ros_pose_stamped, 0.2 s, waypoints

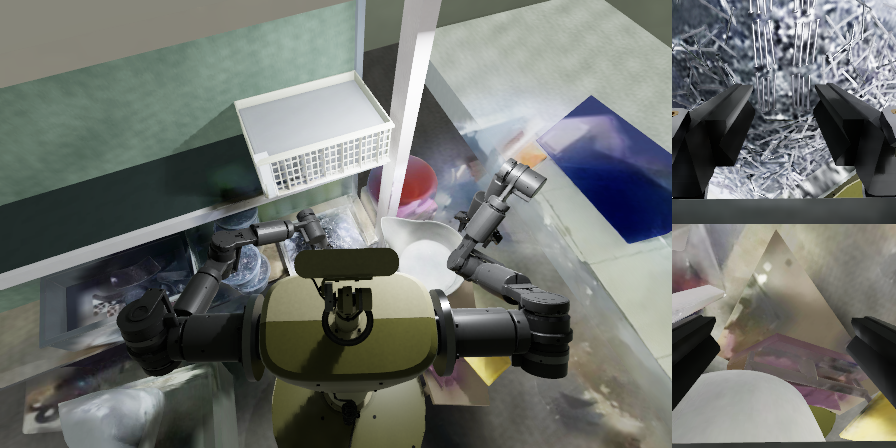R 394 -429 280, -6 -2 -100, -69 -73 6, 78. L 482 95 46, 14 -7 -99, -45 -90 0, 42. Camera -185 8 1387, 50 1 -86, -1 -100 -2
right_pose: {position: {x: 0.3940, y: -0.4290, z: 0.2802}, orientation: {x: 0.929, y: -0.370, z: -0.023, w: 0.020}}
right_gripper: {position: 0.0776}
left_pose: {position: {x: 0.4823, y: 0.0953, z: 0.0464}, orientation: {x: 0.970, y: -0.228, z: 0.077, w: 0.017}}
left_gripper: {position: 0.0421}

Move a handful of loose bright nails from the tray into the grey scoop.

right_pose: {position: {x: 0.3939, y: -0.4290, z: 0.2802}, orientation: {x: 0.929, y: -0.370, z: -0.023, w: 0.021}}
left_pose: {position: {x: 0.4828, y: 0.0959, z: 0.0486}, orientation: {x: 0.971, y: -0.228, z: 0.077, w: 0.016}}
left_gripper: {position: 0.0306}
